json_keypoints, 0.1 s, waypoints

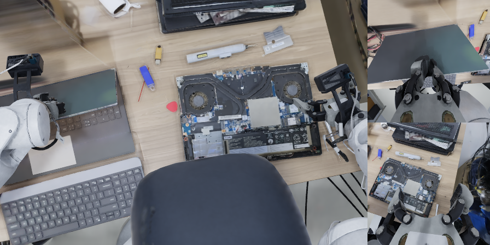R 346 -343 180, 76 22 -61, 27 -96 -1, 120. L 419 266 193, 36 -3 -93, -8 -100 0, 0. Camera 158 8 1216, 16 -3 -99, -19 -98 0
{"right": {"points": [254.8, -369.8, 253.0, 327.3, -275.5, 181.1, 365.5, -410.4, 179.4]}, "left": {"points": [376.1, 269.3, 304.6, 418.5, 256.1, 192.7, 420.0, 276.0, 192.7]}}

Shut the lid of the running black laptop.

{"left": {"points": [343.9, 267.3, 280.5, 384.3, 253.8, 167.9, 386.0, 273.8, 167.9]}}
